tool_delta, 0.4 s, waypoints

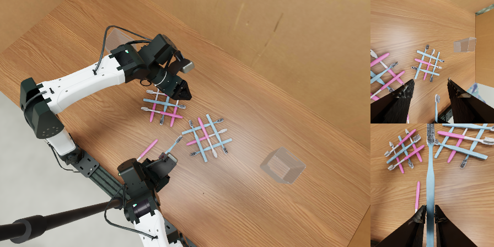R -88 822 71, 15 82 55, 75 27 -61, 11. L 2 725 294, 64 75 -18, 53 -59 -61, 55. Camera 946, 1 97 26, 100 -1 0

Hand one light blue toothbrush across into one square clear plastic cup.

R552487506524508484489 L502505472499504501499
